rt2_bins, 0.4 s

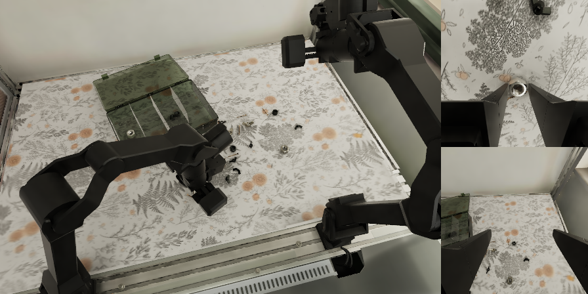R 353 -315 294, 76 -2 -65, -3 -100 -1, 86. L 188 4 15, 0 0 -100, -90 -44 0, 28. Camera -119 7 716, 52 -12 -84, -23 -97 0

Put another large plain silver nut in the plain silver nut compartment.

0 128 128 128 128 128 128 0 128 128 127 127 128 128 255
